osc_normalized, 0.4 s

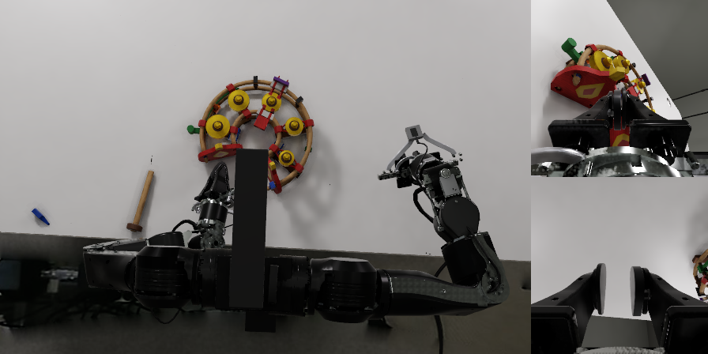R 287 -306 148, 45 11 -89, -26 97 -1, 25. L 242 97 118, 94 -10 -31, 20 -59 78, 0. Camera 10 -17 1560, 15 1 -99, 7 -100 0

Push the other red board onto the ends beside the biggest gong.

[0.000, 0.000, 0.000, 0.000, 0.000, 0.000, 0.39, 0.103, 0.022, -0.322, -0.092, 0.250, 0.069, 1.00]
